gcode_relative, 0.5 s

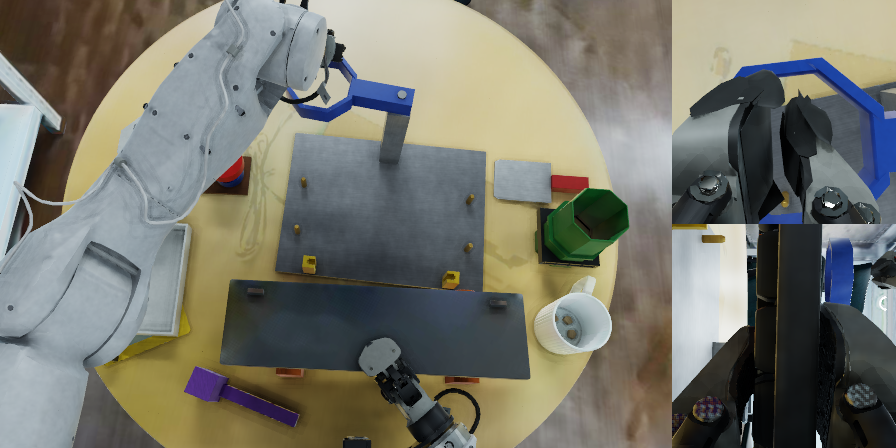R 300 -17 119, 68 73 -2, 1 1 100, 22. L 701 119 264, 61 -9 -79, -16 -99 0, 0. Camera 221 22 918, 31 5 -95, 16 -99 0

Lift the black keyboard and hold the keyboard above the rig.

T1 G91 G1 X-0.3 Y-0.3 Z-0.2 A0.0 B0.0 C0.0 S0.0
